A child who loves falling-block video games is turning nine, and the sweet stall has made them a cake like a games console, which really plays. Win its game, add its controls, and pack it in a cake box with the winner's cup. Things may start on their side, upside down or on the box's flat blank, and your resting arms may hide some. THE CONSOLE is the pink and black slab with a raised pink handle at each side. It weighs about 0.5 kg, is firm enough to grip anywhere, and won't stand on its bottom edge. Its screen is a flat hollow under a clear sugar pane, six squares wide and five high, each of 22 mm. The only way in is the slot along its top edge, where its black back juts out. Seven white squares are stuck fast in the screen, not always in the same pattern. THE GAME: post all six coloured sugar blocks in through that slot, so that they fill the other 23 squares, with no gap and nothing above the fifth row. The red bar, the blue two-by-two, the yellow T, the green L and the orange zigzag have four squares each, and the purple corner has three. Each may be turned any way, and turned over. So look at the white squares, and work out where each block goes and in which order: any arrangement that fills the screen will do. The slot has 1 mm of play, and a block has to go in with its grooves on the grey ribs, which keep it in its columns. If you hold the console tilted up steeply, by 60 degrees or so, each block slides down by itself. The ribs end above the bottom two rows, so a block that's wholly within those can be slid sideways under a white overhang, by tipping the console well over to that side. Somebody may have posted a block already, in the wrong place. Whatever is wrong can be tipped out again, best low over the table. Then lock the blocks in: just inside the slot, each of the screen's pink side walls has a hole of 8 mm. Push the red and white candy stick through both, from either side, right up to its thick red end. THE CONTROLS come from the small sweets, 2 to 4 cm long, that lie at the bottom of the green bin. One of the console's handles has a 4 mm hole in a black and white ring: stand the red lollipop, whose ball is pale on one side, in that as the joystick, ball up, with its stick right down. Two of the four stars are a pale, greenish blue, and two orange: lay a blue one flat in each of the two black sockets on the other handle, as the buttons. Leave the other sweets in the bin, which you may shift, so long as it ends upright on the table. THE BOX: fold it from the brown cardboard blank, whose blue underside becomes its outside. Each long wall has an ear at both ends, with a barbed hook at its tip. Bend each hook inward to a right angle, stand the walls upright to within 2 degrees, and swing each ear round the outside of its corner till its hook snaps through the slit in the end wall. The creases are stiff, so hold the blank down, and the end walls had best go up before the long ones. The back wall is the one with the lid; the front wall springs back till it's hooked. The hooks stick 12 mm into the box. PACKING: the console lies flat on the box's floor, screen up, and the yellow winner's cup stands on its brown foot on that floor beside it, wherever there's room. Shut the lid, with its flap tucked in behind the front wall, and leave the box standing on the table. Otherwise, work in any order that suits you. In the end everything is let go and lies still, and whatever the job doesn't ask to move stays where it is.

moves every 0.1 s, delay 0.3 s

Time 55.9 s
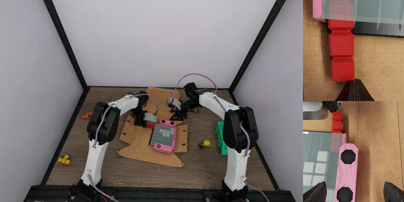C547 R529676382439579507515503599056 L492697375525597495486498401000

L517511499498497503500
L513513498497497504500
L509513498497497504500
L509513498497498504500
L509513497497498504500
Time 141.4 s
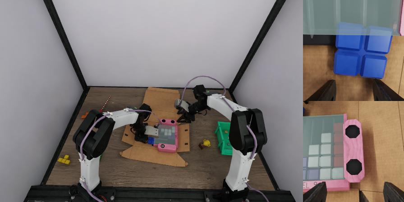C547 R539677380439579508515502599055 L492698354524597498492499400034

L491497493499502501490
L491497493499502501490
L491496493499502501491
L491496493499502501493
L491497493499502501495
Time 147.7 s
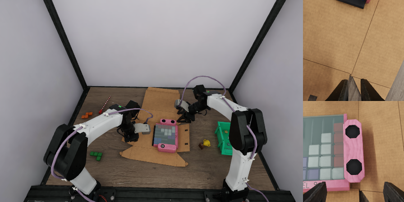C547 R539677380439579508515502599055 L478681344523597504523498403013

L459498487502470501507
L458499485501470501500
L458500482500470501507
L458500481500470501500
L458501479499471501507
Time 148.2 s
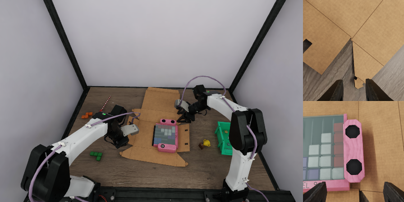C547 R539677380439579508515502599055 L465680339520597513555500416023

L458502477498471502505
L458502477497471502507
L458503476497471502505
L458504475497471502507
L459504474496472501505
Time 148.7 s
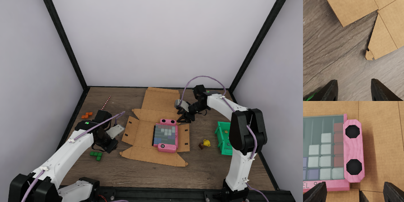C547 R539677380439579508515502599055 L451678334515596522580501440033

L471505479496480501500
L474506481496483501505
L478508481496485501500
L476508481497484501500
L481506484497487501500
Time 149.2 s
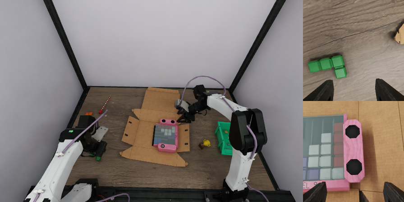C547 R539677380439579508515502599055 L437677328508596525595501470042

L488510487497492501500
L492514490497495501500
L494516491497496501500
L493515493499496502500
L493512497501496502500
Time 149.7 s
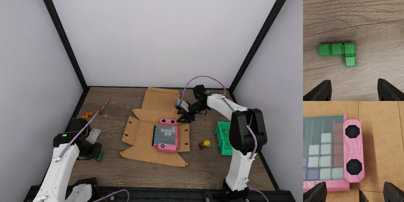C547 R539677380439579508515502599055 L431678325504597525599500484045

L492512499502496502500
L492511500502496502500
L493508501501497502500
L494505501501498502500
L494503501501498502500
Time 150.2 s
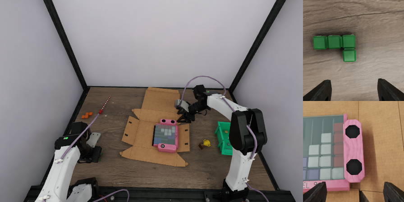C547 R539677380439579508515502599055 L431682322504597522599499487045

L494504501
L494504500
L495504500
L495504500
L495504500
L495504500
L495504500
L495504500
L496503499
L497502499
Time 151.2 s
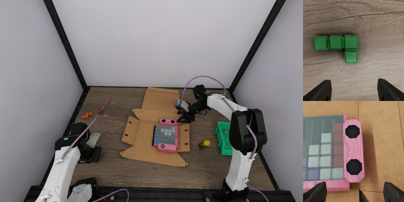C547 R539677380439579508515502599055 L430683323504597523599499487045

L498501500
hold
hold
hold
hold
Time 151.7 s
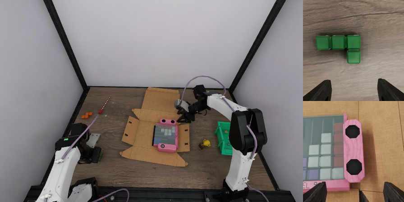C547 R539677380439579508515502599055 L430684323502597523599500489045

L501510501
L502520503
L502526505
L502524508
L501518511503501501500
L501514512504501501500
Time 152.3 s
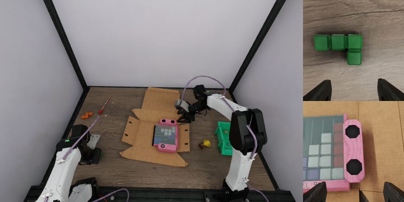C547 R539677380439579508515502599055 L429688322502598522599500490045

L501509510504501501500
L501507509503501500500
L501507508
L502508506
L502509505
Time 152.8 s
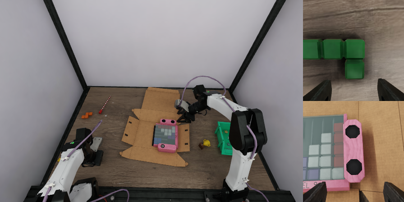C547 R539677380439579508515502599055 L430695323502598522599501490045

L502508505
L502505505
L502503505
L502501504
L503500502
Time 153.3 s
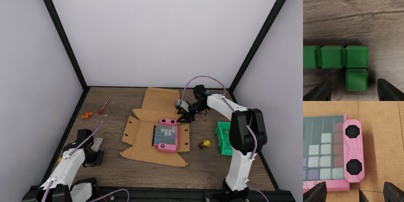C547 R539677380439579508515502599055 L429698325502597523599501490045

L503500501
L503500500
L503500500
L503500500
L503500500
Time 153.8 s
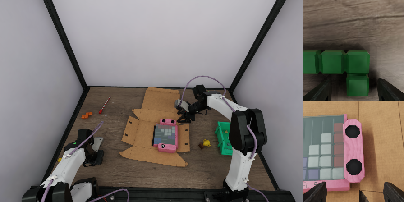C547 R539677380439579508515502599055 L429699326501597524599501490045

L503500500
L503500500
L502500500
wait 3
L500500500500500500495
L500500500500500500495
L500500500500500500490
L500500500500500500490
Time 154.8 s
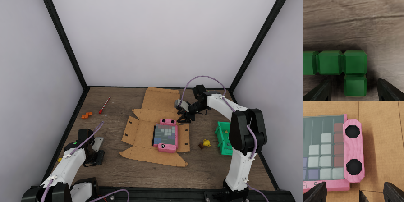C547 R539677380439579508515502599055 L430699326502597523599501489045

L500500500500500500490
L500500500500500500490
L500500500500500500490
L500500500500500500490
L500500500500500500490
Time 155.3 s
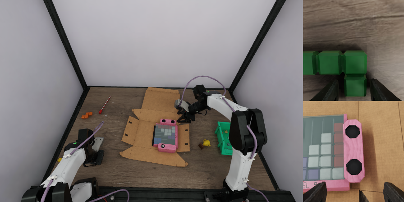C547 R539677380439579508515502599055 L430699326502597523599501489029

L500500500500500500490
L500500500500500500495
L500500500500500500495
L501486500500501500495
L502472501500501500505
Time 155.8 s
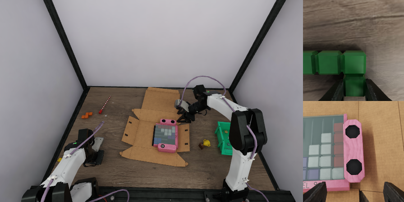C547 R539677380439578508515502599055 L430699326502597523599501489020

L511462505501509500500
L520455511502516501500
L528467512501522501500
L532480509499525501500
L532490509499526501500
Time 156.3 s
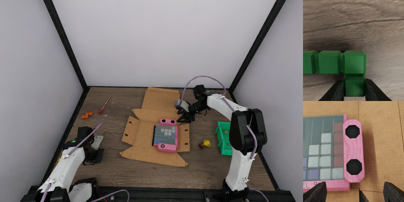C547 R539677380439578508515502599055 L431693327502597525599501486020

L532493511500527501500
L533491516502528500500
L534489520504529499500
L536488524506529498500
L538487525507530497500
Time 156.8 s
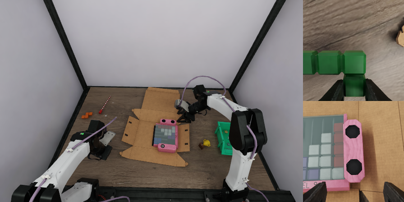C547 R539677380439578508515502599055 L443689329508597521590502457020

L539487526507530497500
L540487526507531497500
L540487526507531497500
L540488525507531497500
L541488524506531496500
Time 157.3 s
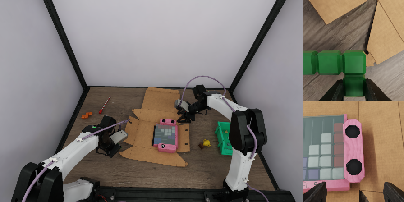C547 R539677380439578508515502599055 L454688334514597517571502429020

L541488523506531496500
L542488523506531496500
L542488522506532496500
L542488521505532496500
L541489520505532496500
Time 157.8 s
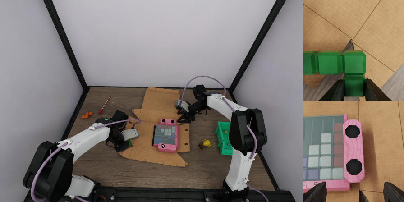C547 R539677380439578508515502599055 L467688340520597514543504410020

L541491519504532496500
L541493517504532496500
L533504511502525497500
L524512505500518497500
L516517501499512498500
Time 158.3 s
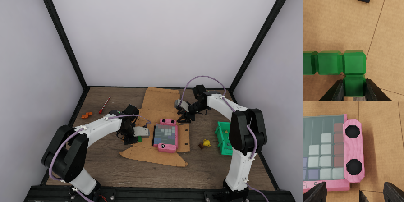C547 R539677380439578508515502599055 L480687347525596509510507401020

L512510503500508497500
L515507502499506498500
L516504500498504498500
L518504499497504499500
L516500502498503498500
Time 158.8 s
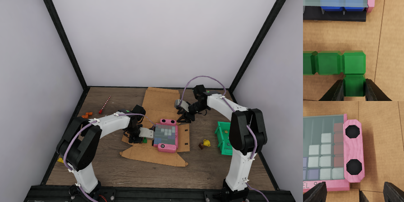C547 R539677380439578508515502599055 L486693349525597504494506400020

L516496505499501498500
L515495505498500498500
L515496504497500499500
L515498502496500500500
L512498500496500500500
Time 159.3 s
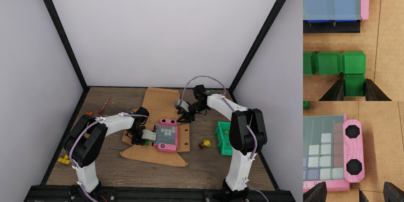C547 R539677380439578508515502599055 L489696348524597501490503401020

L508496499497500500500
L505495499
L503494500
L503494500
L504494500
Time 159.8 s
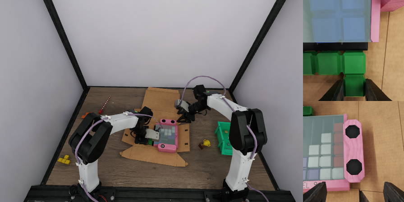C547 R539677380439578508515502599055 L493698349524597500490502401020

L504494500
L503494500
L503494500
L503494500
L503494500
L503494500
L504494500
L503497499
L502499498
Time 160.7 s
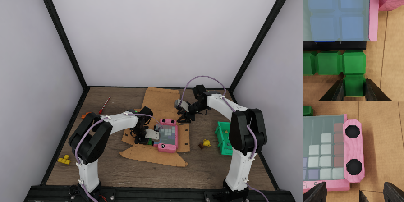C547 R539677380439578508515502599055 L493697349523597499490501400020

L501501498
L501501498
L502500498
L502500498
L502500499
L502500499
L502500499
L502500499
L502500499
L502500499
L502500499
L502500499
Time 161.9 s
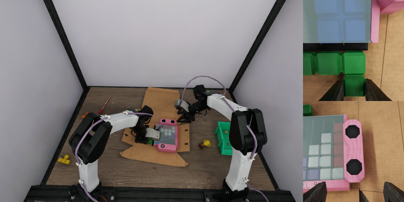C547 R539677380439578508515502599055 L494696349523597499490501400020

L502500499
hold
hold
hold
hold
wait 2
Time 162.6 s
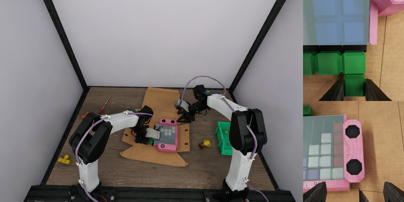C547 R539677380439578508515502599055 L494696349524597498490500401020

L505500500
L508500500500501500500
L510500500499502500500
L509501499
L508500499
L508500498
L510500498
L510500499
L509500500
